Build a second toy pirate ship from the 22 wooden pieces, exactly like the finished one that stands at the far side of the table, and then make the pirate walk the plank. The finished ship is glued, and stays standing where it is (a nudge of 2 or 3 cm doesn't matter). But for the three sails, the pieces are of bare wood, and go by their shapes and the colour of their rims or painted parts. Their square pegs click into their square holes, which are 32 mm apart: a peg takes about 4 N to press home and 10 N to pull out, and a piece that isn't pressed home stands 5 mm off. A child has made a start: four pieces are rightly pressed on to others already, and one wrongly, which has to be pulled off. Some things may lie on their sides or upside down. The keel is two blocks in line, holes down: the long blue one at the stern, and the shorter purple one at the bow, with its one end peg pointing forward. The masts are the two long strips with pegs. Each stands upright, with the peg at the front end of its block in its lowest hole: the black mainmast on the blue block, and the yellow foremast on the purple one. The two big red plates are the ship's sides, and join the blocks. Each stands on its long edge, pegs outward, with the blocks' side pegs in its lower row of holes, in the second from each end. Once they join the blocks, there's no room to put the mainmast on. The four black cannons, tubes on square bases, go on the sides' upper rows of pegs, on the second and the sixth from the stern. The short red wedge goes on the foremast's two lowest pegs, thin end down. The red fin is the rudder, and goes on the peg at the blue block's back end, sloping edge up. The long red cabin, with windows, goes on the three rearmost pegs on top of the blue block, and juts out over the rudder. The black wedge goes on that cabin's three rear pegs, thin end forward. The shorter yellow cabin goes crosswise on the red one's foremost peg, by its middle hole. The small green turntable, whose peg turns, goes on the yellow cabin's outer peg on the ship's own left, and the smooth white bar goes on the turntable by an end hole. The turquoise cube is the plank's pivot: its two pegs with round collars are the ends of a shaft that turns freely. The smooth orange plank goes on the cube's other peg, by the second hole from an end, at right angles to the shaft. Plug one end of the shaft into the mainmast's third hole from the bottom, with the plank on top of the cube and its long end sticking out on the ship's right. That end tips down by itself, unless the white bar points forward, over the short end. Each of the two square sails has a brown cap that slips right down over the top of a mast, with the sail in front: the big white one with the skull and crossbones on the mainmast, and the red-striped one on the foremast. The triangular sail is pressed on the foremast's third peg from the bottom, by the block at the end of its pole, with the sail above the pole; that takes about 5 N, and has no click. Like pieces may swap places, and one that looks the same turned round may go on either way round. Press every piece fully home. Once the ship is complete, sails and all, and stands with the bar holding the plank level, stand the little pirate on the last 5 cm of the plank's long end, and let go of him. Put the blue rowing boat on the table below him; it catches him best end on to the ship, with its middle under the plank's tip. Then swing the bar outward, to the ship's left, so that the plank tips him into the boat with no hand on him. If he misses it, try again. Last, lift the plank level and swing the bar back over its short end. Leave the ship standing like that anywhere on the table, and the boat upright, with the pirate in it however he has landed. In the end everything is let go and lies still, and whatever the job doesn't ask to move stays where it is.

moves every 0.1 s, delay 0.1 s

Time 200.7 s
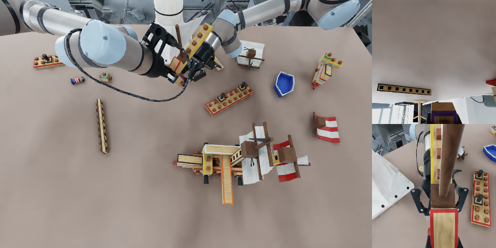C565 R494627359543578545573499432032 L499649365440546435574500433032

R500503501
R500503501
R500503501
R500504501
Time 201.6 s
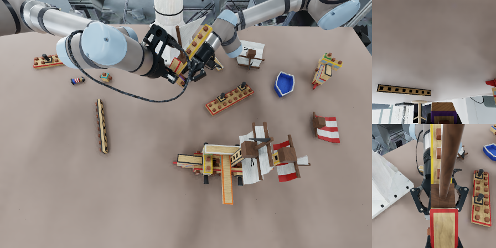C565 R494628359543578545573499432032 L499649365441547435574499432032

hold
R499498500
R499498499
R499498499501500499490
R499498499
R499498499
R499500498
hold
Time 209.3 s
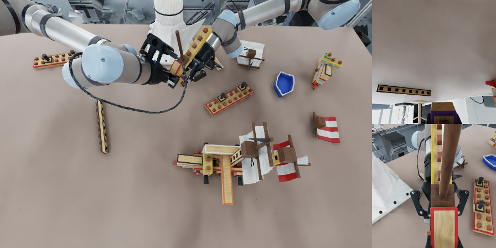C565 R495631359548571552574498433032 L499649365441547435574499432032

R499501500501500500512 L499498500
R499501500501500500512 L499498500
R499502500501500500512 L499498500
R499502500500500500509
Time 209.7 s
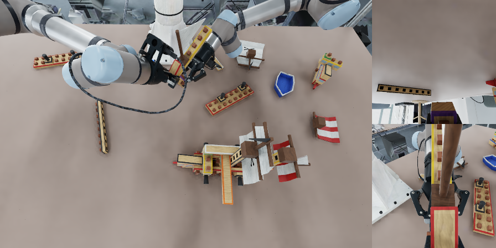C565 R495631360548570552574499433045 L499649365440546435574500432032

hold
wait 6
R493489493
R486479485
R474470477500501501500
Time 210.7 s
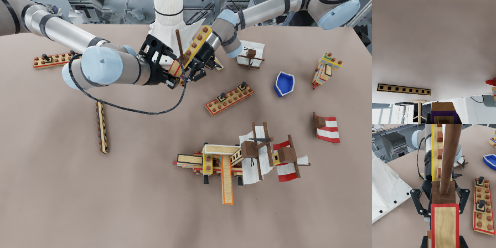C565 R494631359548571552574499433044 L499649365440547435574500433032

R463465471499503502500
R442478474498507505500 L499507490507500495490
R425493477496510508500 L499514480514499490490
R411510484495514510500 L498522468524498483490
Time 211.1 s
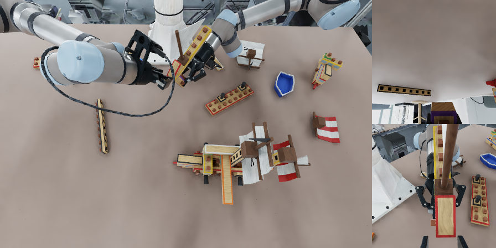C565 R484624353548572550572500431044 L499650364441550436574500432032

R403522488494516512500 L498527461531496478490
R400531492493518513500 L498530458536495474490
R399537495493520514500 L499531458539494471490
R399541497492521513500 L500531458540493469490
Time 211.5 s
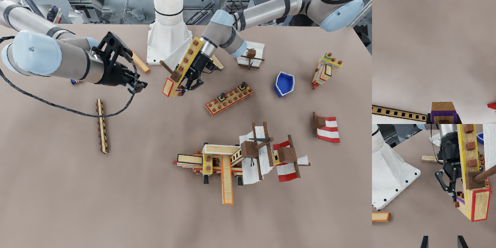C565 R460631350546580539562503421044 L497658355455575451575503434032

R399543498492522513500 L499531459540492468490
R400544499492522512500 L499533460539491468490
R400545500492522511500 L497533461538491469490
R401546500492521509500 L497531468532492473490
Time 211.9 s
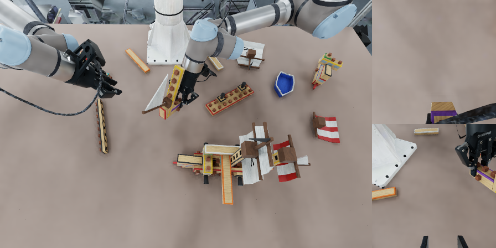C565 R436642349543587526546504411044 L497667345481596478580502440032

R402548501492520508500 L497529475526494478490
R404548502494516506500 L498524483517496485490
R405549503495513504500 L499521490511497491490
R416544503497508503500 L499519494506498495490
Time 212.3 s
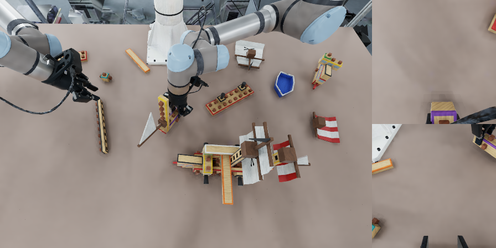C565 R412654350540590514531501405044 L496674340498600497583500444032

R427539503498505502500 L500518496503499498490
R449526501499503501500 L500513497
R467516500 L499508498
R482508500 L499504498
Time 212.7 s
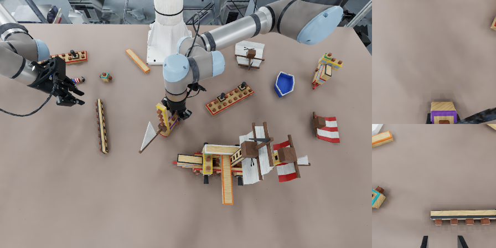C565 R396662351539591511528500404044 L497678339500600500583499445032

R491504499 L499502499
R496501499
hold
hold
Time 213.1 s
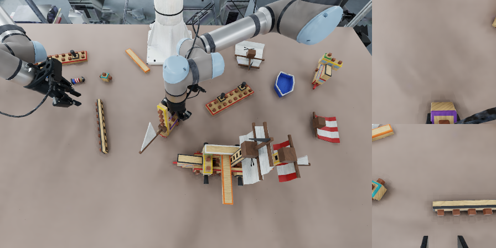C565 R394663350539591511527499404044 L496678339500600500583500445032

R500500500
hold
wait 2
L500500500500500500516
L500500500500500500516
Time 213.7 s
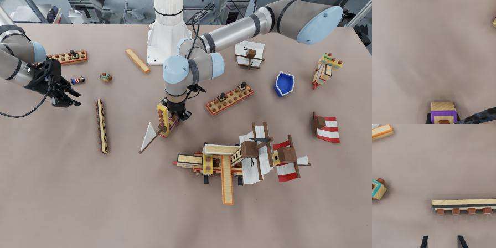C565 R393663350539591511527499404044 L496678339500600500583500445032

L500500500500500500516
L500500500500500500516
L500500500500500500516
hold
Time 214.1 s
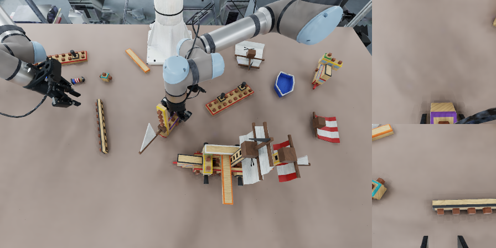C565 R393664350539591511527500404044 L496679339500600500583500445048

hold
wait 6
L500485500
L501470500
L505454501500497500500
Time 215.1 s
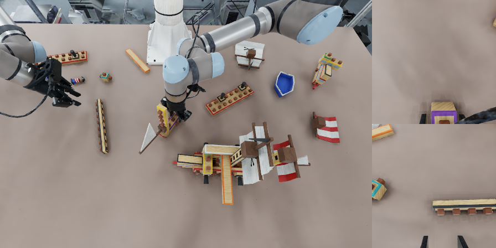C565 R393663350539591511527500404044 L496677339500600500583500445048

L510442501500494500500
L534442510500485500500
L556445517500476500500
L578454525500468500500
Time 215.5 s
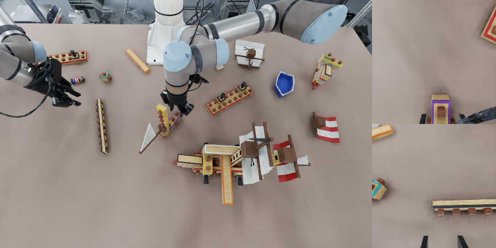C565 R393663350539591511527500404044 L500663341500600500587500451048

L593462530500462500500
L601470534500457500500
L606476535500454500500
L608480536500451500500
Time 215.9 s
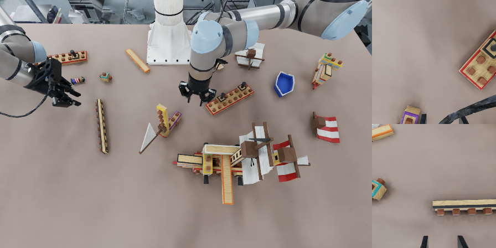C565 R393663350539591511527499404044 L522654348500600500598500481048

L609483537500449500500
L609485537500447500500
L609486537500446500500
L609488537500445500500
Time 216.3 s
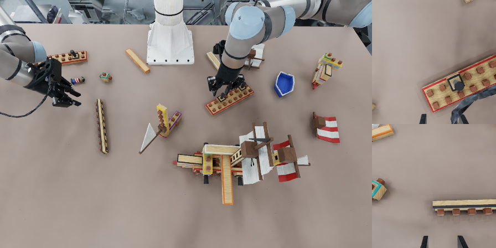C565 R393663350539591511527499404044 L545651356500600500598500519048

L609489537500444500500
L609490537500443500500
L608491537500443500500
L608492537500442500500
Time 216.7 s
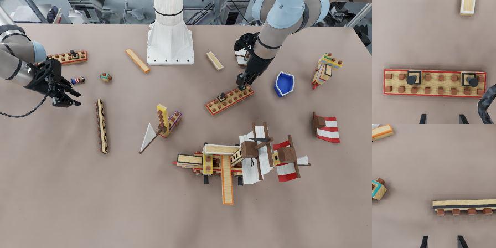C565 R393663350539591511527499404044 L571649364500600500579500561048

L608493537500442500500
L608493538500442500500
L608494538500442500500
L609495538500443500500
